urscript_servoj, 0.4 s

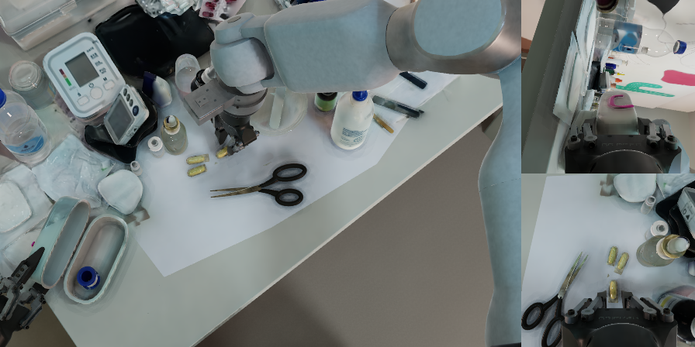R joints -153 -71 74 74 50 -18 -41, 507 -104 16, -3 17 -98, 99 17 0, 22. L joints 41 -32 53 -62 -130 34 67, 449 220 72, 52 -85 3, 13 12 98, 62. Camera 101 34 1262, 26 -13 -96, -44 -90 0
servoj([-2.6664, -1.2365, 1.2868, 1.2918, 0.8799, -0.3150, -0.7107]) # right
rq_move(200) # right
servoj([0.7135, -0.5535, 0.9167, -1.0797, -2.2712, 0.6019, 1.1633]) # left
rq_move(101) # left

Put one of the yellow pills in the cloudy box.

servoj([-2.6813, -1.2433, 1.2858, 1.2780, 0.8806, -0.3096, -0.7068]) # right
rq_move(201) # right
rq_move(204) # left
